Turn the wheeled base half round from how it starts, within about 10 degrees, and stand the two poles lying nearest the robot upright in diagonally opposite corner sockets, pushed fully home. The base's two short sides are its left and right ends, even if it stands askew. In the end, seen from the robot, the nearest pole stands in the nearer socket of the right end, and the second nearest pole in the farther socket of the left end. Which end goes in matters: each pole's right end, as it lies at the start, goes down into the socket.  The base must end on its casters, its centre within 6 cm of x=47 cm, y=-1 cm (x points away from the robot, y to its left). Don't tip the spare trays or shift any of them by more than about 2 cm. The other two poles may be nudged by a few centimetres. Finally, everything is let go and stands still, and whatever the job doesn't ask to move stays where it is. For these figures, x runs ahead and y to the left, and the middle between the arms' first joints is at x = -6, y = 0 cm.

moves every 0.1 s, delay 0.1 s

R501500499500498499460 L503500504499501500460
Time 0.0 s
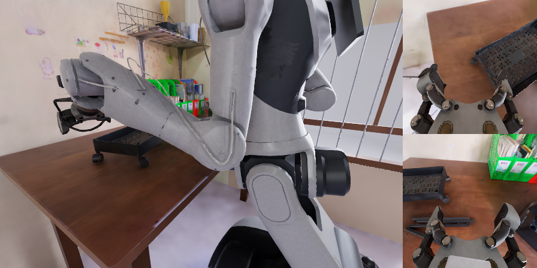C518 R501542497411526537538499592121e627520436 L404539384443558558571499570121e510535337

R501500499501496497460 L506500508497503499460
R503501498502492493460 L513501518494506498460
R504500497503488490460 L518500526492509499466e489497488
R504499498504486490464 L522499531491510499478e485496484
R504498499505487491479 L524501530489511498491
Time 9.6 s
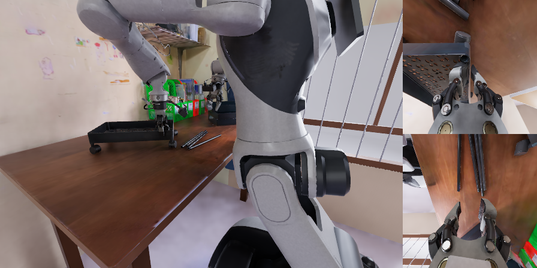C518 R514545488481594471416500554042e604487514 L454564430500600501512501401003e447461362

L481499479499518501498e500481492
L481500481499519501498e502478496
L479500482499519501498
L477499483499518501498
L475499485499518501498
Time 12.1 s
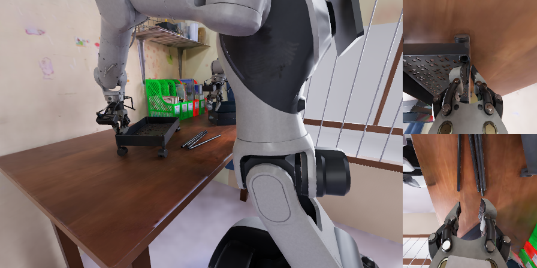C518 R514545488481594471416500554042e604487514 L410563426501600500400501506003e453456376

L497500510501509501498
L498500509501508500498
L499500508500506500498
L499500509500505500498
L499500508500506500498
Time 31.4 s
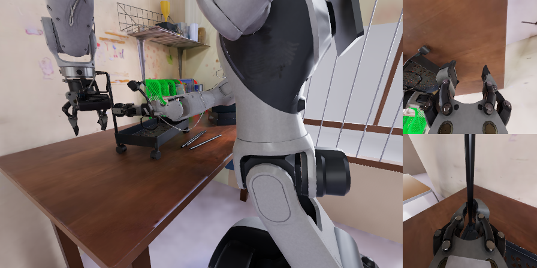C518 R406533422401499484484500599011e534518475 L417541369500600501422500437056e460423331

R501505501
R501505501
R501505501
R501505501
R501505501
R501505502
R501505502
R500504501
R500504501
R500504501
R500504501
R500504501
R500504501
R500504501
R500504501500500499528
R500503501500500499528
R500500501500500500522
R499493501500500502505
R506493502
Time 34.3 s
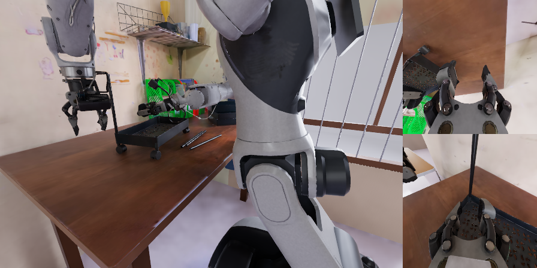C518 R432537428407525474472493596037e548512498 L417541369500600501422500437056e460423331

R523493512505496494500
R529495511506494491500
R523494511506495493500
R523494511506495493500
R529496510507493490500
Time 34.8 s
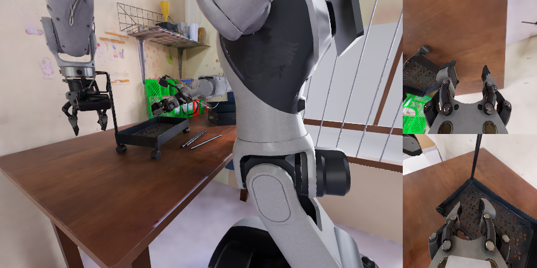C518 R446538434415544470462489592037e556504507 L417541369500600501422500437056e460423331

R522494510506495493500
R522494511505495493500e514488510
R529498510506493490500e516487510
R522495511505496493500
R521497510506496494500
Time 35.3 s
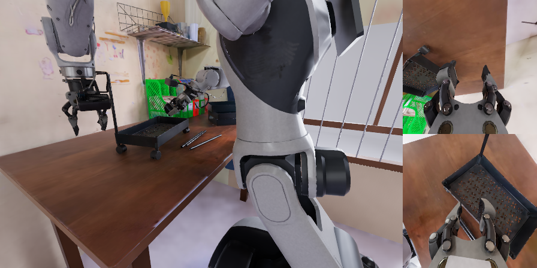C518 R461540439429563467450488586037e563497513 L417541369500600501422500437056e460423331

R527503510507494491500
R523503509505494492500
R521505509505495493500
R525509510506495492500
R524509508505495492500
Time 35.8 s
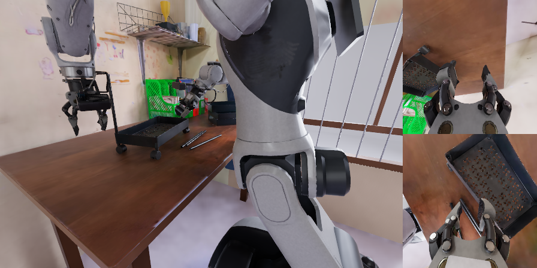C518 R474545444444577469440489579037e568492516 L417541369500600501422500437056e460423331

R523510509506494492500
R526512510506494491500
R524510509505495492500e507500501
R524510509505495492500e506501500
R525511508506494491500
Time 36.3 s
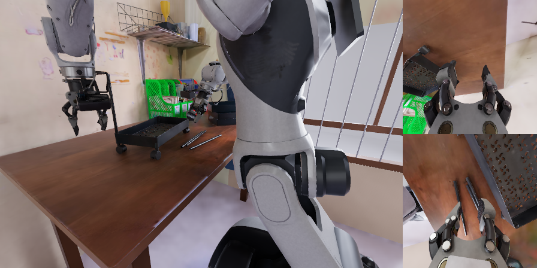C518 R489552449462589473431492572037e571490518 L417541369500600501422500437056e460423331

R523511508505494491500
R518508506504495493500
R514506506504497495500
R511505505503497496500
R509503503502497497500
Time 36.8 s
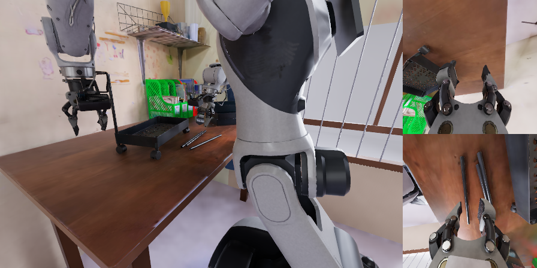C518 R500559453479595479424497565037e573489518 L417541369500600501422500437056e460423331

R506502503502498498500
R504501502
R501500500501499500500
R502500500501498499500
R502500500
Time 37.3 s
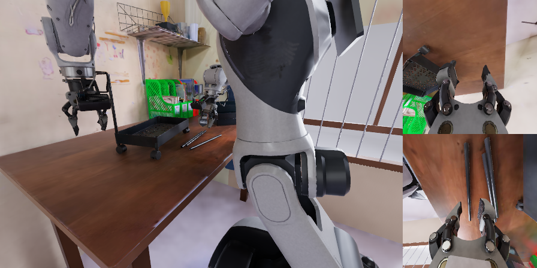C518 R505561455484597481423499563037e573489518 L417541369500600501422500437056e460423331

R502500501501499499500
R502500502e496493502
Re496493502
R496497500
R496497498
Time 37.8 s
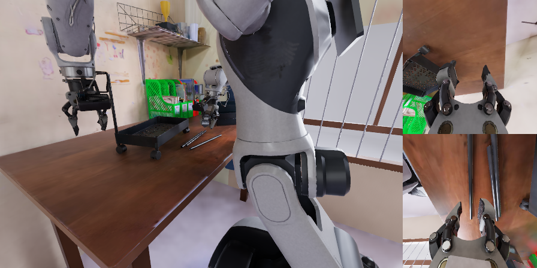C518 R507562456487598483422500562037e573488518 L417541369500600501422500437056e460423331

R496497498
R496497498
R496496498
R496496498
R496497498
R496497498
R496497498
R496497498
R496497498
R497497499
R498498500
R498499500
R498499500
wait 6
R502515501503499497500
R504527503506499495500
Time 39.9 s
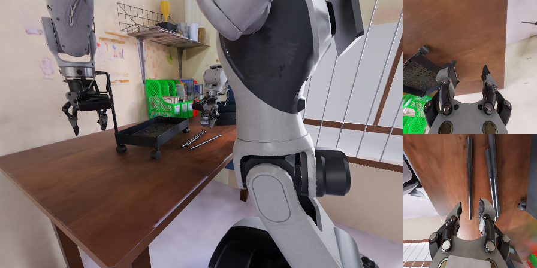C518 R506562456486598483422499562037e572488518 L417541369500600501422500437056e460423331

R507531501506500493500
R506525500505500494500
R505520499505500495500
R504517499504500496500
R503514499503500497500e484499497
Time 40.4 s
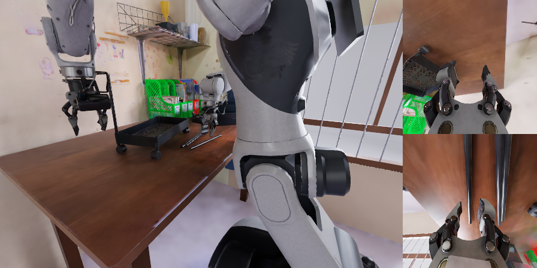C518 R507574457494600493422499562037e564492516 L417541369500600501422500437056e460423331

R503512500503500497500e485495498
R501508501503500497500
R501508500503500498500
R502508500503500498500
R503508500502500497500
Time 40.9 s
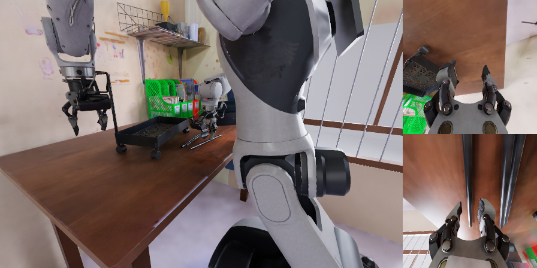C518 R507579457497600498422499562037e558492514 L417541369500600501422500437056e460423331

R503507500e488494498
R503504500e491492500
R500501502
hold
hold
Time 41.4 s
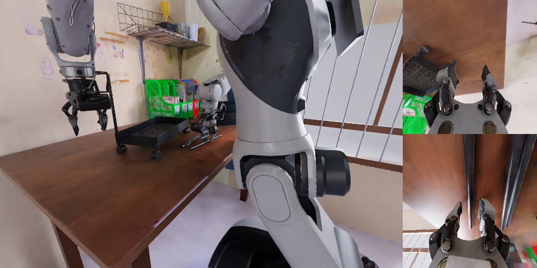C518 R508581457499600499422500562037e555491514 L417541369500600501422500437056e460423331

hold
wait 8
R501501500501500499462
R501501500501500499462
R501501501501500500475
R501500501500500500490
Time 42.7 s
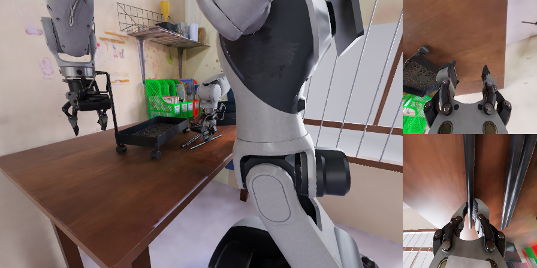C518 R508581457500600500422500562011e555491513 L417541369500600501422500437056e460423331

R502500501500500500490
R502500501500500500490
R501491500
R501482500
R493473507497503507490
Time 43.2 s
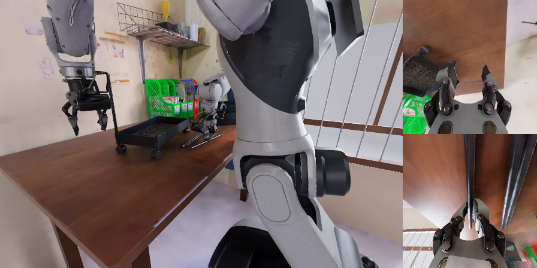C518 R508579457500600500422500562011e557490514 L417541369500600501422500437056e460423331

R486469515493506514490
R482468523492508516490e545479515
R481469527493508516490e545482511
R479471529493508516490
R478472530493508515490
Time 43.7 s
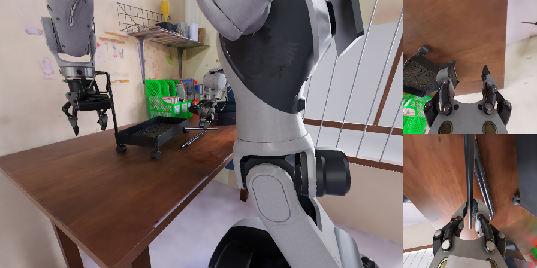C518 R500565464476596488429491570011e573482520 L417541369500600501422500437056e460423331

R477473532493508515490
R475474533493508516490
R477478533493508514490
R479481531494507513490
R484485524496506510490
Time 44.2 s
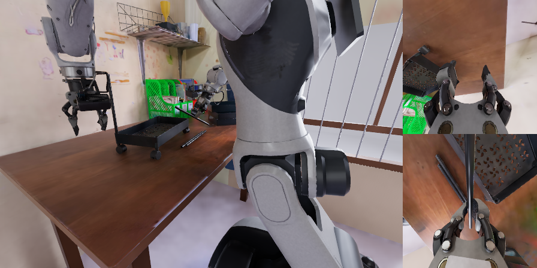C518 R487552478450584479442485580011e589478520 L417541369500600501422500437056e460423331

R485487524496506509490
R483487523495505510490
R484488524495505509490
R491494514497503505490
R493495511498503504490e504505498
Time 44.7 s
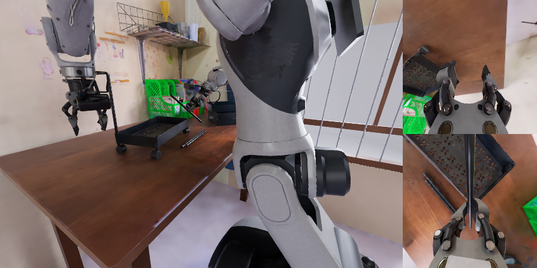C518 R479546488435573478452483586011e594477519 L417541369500600501422500437056e460423331

R492494511498502505490
R492495512498502505490
R494496510498502504490
R495496507499502503490
R496497507499501502490
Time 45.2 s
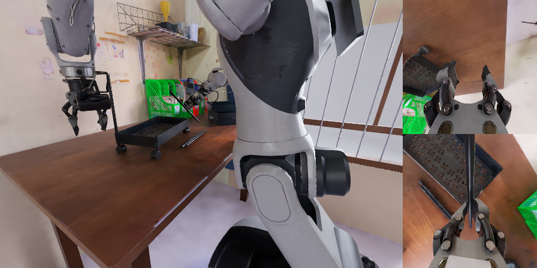C518 R475544493429566477456483588011e595478519 L417541369500600501422500437056e460423331

R495497506499501502490
R495496506499502503490
R495496504498501503490
R497498503
R499499502
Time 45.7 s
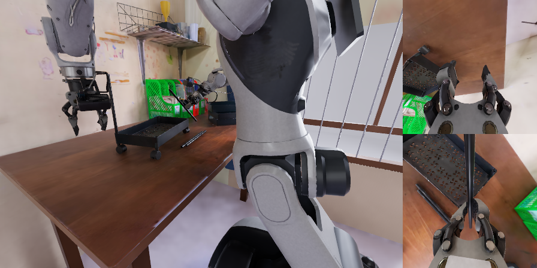C518 R473542496426563477459483589011e595479519 L417541369500600501422500437056e460423331

R499498499
R499498499
hold
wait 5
R501496499499501503490
R501492499498502505490
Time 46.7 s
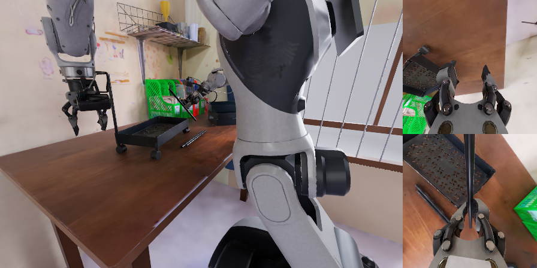C518 R472542496425562477459483590011e595478519 L417541369500600501422500437056e460423331

R502485500496505509490
R502477499494507513490
R505475498492507514490
R505476499492507514490
R505480499492507514490
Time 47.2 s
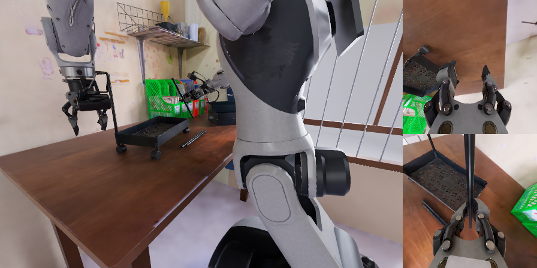C518 R472531495412542479471486595011e601477517 L417541369500600501422500437056e460423331

R506483497492507514490
R506489497492507514490
R506492496492507514490
R506495495492506513490
R506495494493506513490
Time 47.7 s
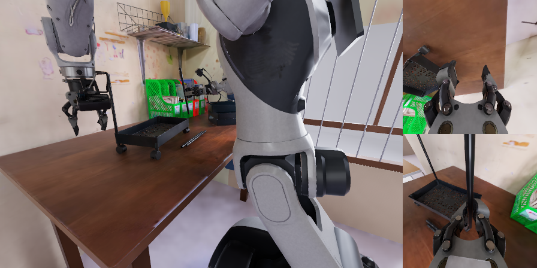C518 R474521494402514487486494599011e605477516 L417541369500600501422500437056e460423331

R504498495495504510490
R503500495496502506490
R501501499498502502490
R501502499
hold
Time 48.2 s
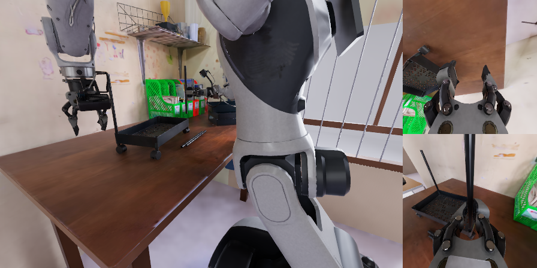C518 R475520493400500493493499600011e604479516 L417541369500600501422500437056e460423331

hold
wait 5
R503504500
R506507500
R507508500
R505505502
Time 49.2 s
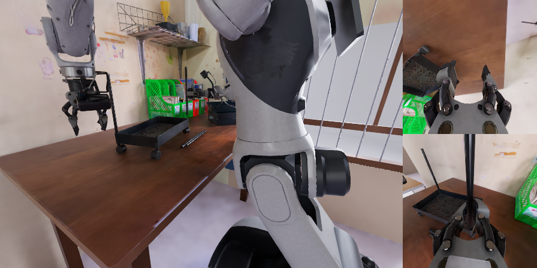C518 R477522492400500493493500600011e604480516 L417541369500600501422500437056e460423331

R501505502
R499506501
R498506500
R497506500
R497506500
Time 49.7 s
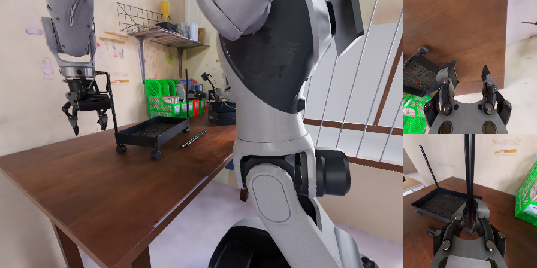C518 R477524492400501493493500600011e604480516 L417541369500600501422500437056e460423331

R498504500
hold
hold
hold
R500500500
R499501499
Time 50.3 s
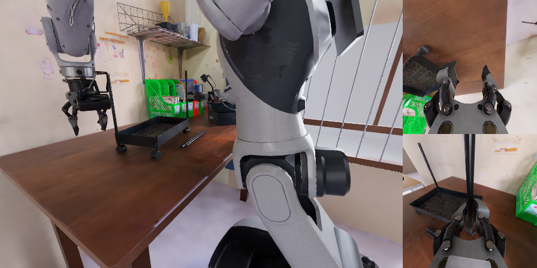C518 R476526492400501493493500600011e602481516 L417541369500600501422500437056e460423331

R499502499
R499503500
R499504500
R499504500
R499503500
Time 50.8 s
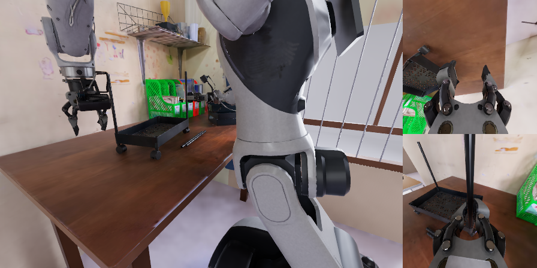C518 R476527492400500493493500600011e601482516 L417541369500600501422500437056e460423331

R499503500
R499505500
R500507500
R500504500
hold
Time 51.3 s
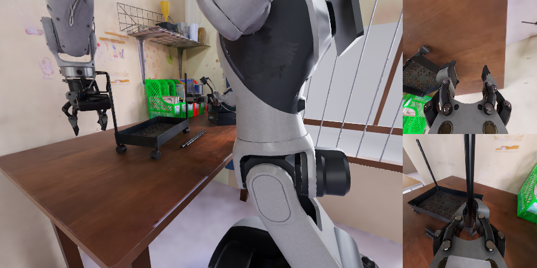C518 R476529492400500493493500600011e600483516 L417541369500600501422500437056e460423331

hold
hold
R500504500
R500507500
R500508500
R500507500
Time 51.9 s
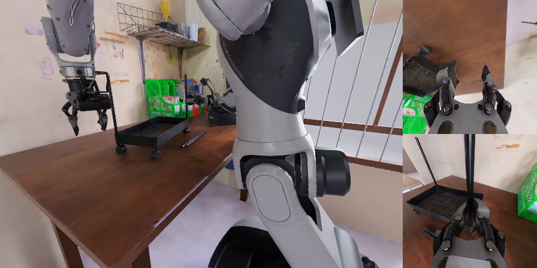C518 R476531492400500493493500600011e600484516 L417541369500600501422500437056e460423331

R500508500
R500508500
R501507500
R502507500
R502507500
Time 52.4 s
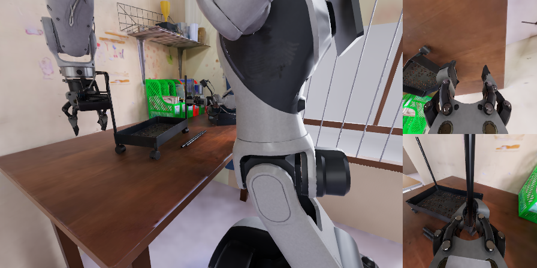C518 R475532492400499493493499600011e598485517 L417541369500600501422500437056e460423331

R502507500
R502507501
R502506501
R502506501
R502506501
R502506500
R502506500
R502506501
R502506501
R502506501
R502506500500500499540
R502505500500500499540
R501501500499500499531
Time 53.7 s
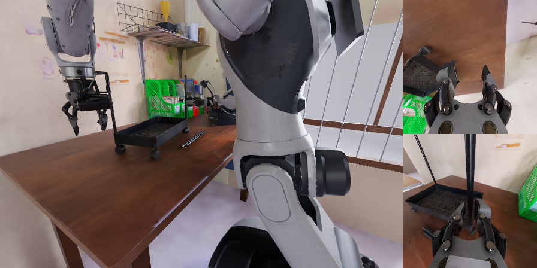C518 R476534492400500493493499600028e598485517 L417541369500600501422500437056e460423331

R499497500500500500511
R504496501
R509496502
R521492502
R528490502
